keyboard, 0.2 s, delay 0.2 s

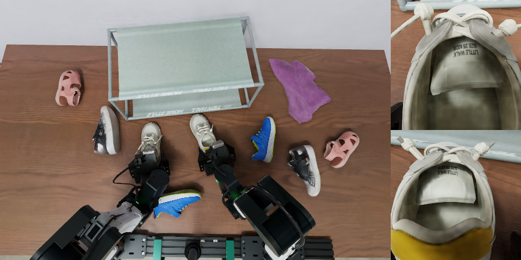R 67 829 179, -29 43 85, 94 -2 33, 85. L -152 830 144, -12 55 83, 99 3 12, 85. Camera 848, 1 96 28, 100 -1 0

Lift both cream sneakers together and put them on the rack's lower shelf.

R> a1 x34 L> w1 x35
